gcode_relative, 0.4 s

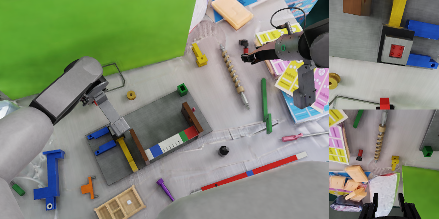R 422 -284 245, 50 8 -86, -16 99 0, 38. L 524 160 43, 24 9 -97, -33 94 1, 18. Camera 117 64 928, 32 -11 -94, -32 -95 0

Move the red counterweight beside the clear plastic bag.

T1 G91 G1 X0.0 Y0.0 Z0.0 A0.0 B0.0 C0.0 S38.2
T2 G91 G1 X-20.4 Y44.4 Z16.3 A0.0 B0.7 C-3.6 S0.0
